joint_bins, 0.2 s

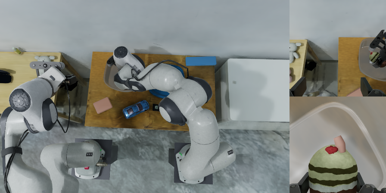R joints 25 40 16 -104 -16 141 1, 491 114 17, 0 0 -100, 76 -65 0, 73. L joints 5 -64 7 -161 1 126 8, 352 362 406, 50 -2 -87, 0 -100 2, 88. Camera 69 -19 1358, 21 0 -98, 4 -100 0

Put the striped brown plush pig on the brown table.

128 128 128 127 128 129 128 202 128 128 128 128 128 128 128 255
